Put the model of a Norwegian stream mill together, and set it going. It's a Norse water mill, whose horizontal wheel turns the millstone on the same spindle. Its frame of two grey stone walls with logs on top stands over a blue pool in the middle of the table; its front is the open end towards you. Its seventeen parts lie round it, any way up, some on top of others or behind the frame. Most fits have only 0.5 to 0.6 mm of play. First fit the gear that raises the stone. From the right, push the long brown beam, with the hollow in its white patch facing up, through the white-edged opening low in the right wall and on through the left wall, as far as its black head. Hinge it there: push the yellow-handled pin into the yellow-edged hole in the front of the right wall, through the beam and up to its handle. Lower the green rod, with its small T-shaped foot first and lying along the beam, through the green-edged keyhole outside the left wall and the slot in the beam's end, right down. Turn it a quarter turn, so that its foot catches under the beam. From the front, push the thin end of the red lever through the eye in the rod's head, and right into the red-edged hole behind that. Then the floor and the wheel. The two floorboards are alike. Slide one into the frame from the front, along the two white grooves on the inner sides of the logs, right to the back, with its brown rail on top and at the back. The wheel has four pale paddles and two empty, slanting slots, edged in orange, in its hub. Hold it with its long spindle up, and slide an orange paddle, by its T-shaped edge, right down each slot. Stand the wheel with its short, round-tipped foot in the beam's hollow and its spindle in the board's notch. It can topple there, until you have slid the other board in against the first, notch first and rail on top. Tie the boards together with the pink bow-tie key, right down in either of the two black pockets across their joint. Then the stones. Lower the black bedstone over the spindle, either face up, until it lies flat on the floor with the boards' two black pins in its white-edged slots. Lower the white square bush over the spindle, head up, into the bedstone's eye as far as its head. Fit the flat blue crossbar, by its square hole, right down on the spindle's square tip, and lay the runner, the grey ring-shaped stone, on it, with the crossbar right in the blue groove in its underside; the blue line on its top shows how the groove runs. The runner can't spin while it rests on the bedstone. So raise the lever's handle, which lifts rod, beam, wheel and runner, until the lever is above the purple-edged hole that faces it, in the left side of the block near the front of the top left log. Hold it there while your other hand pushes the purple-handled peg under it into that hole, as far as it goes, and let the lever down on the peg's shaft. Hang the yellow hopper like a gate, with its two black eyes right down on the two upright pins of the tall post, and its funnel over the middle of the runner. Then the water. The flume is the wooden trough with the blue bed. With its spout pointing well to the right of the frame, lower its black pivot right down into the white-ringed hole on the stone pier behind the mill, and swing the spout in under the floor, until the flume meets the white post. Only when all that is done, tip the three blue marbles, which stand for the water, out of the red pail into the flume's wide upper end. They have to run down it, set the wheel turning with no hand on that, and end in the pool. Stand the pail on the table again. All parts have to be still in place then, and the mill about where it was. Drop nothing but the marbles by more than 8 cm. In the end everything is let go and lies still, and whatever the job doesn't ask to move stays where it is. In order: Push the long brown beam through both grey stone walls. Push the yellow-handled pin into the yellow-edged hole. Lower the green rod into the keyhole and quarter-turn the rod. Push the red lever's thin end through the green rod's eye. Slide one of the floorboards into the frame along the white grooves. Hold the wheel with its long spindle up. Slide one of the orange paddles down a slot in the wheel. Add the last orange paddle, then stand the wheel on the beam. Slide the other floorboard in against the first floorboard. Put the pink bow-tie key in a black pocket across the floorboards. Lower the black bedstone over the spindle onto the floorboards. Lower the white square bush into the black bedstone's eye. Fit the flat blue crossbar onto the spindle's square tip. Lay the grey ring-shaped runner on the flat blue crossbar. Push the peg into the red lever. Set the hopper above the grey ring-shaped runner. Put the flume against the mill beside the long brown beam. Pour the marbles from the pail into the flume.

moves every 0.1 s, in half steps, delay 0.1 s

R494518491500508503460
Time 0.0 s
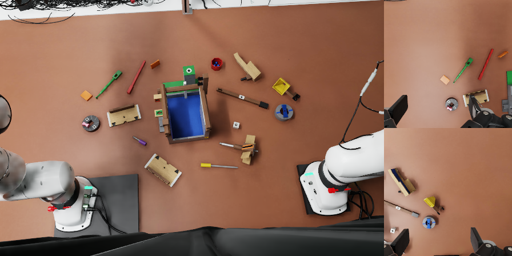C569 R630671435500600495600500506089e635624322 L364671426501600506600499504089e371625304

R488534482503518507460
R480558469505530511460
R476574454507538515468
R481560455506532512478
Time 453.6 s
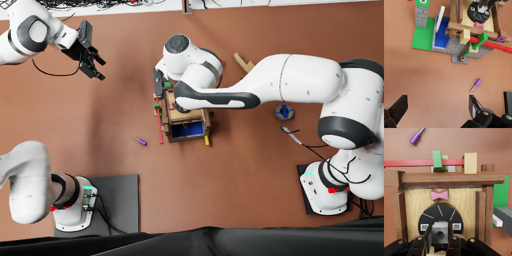C569 R487739369500600500486500599026e590638317 L411726393552584484517471406089e342629296

R504518498
R504516498
R504512498
R504510498
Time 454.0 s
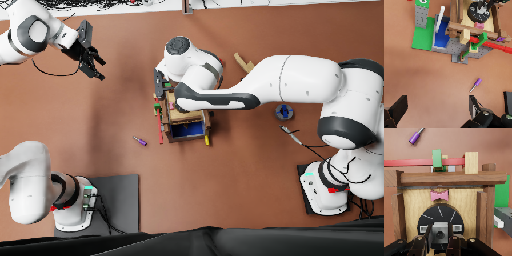C569 R487741369499600500486499599026e590638317 L411726393552584484517471406089e342629296

R504508498
R504508498
R504508498
R501506498
R501504498
R500504500
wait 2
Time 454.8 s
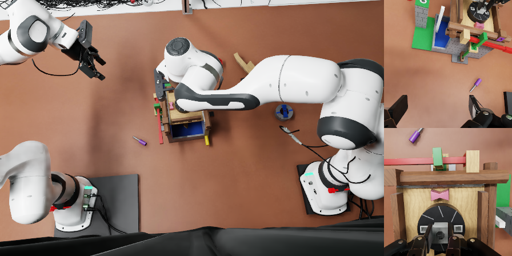C569 R487742369500600500486500599026e590638317 L411726393552584484517471406089e342629296

hold
R500502500
R500506500
R500510500
R500514500
R500518500
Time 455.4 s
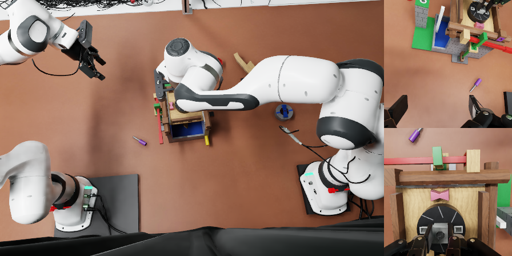C569 R487742369500600500486500599026e589638317 L411726393552584484517471406089e342629296

R500520500
R500514500
R500508500
R500506500
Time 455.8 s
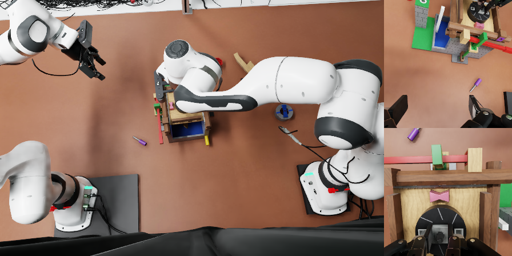C569 R487744369501600500486500599026e589639317 L411726393552584484517471406089e342629296

R500506500
R500506500
R500506500
R500506500
R500506500
R500506500
R500506500
R500506500
R500506500
R500506500
R500504500
R502500501
R502500501499500502514
R502500501499500502511
R502500501499500502511
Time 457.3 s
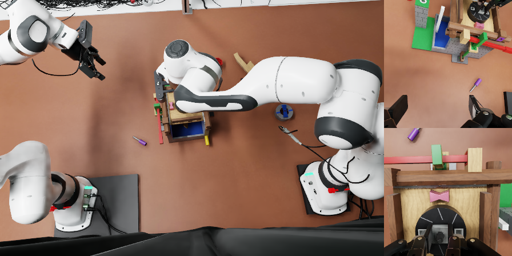C569 R487744369501600500486500599030e589639317 L411726393552584484517471406089e342629296

hold
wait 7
R500478497
R500460497
R501436496
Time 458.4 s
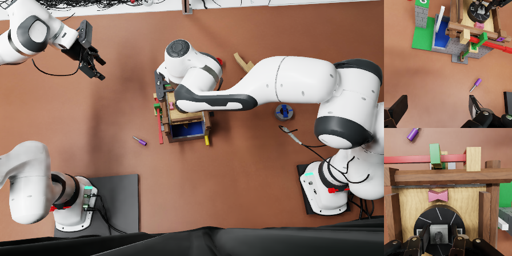C569 R487744369500600500486500599037e589638317 L411726393552584484517471406089e342629296

R502416494
R519400477499500494540
R535394461499502492540
R561414452500502490540
